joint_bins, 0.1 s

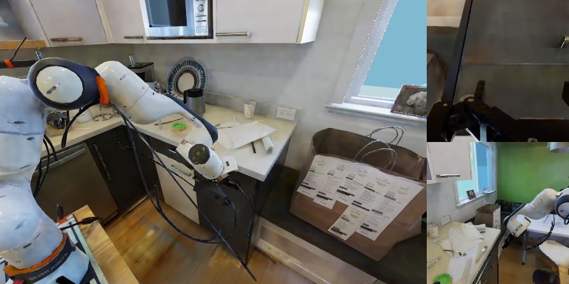R joints 4 28 -21 -120 89 159 -102, 617 -197 -70, 53 8 -85, -13 99 1, 87. Camera 143 -556 535, 62 58 -53, 67 -74 -2

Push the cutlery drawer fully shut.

128 128 128 128 128 128 128 255
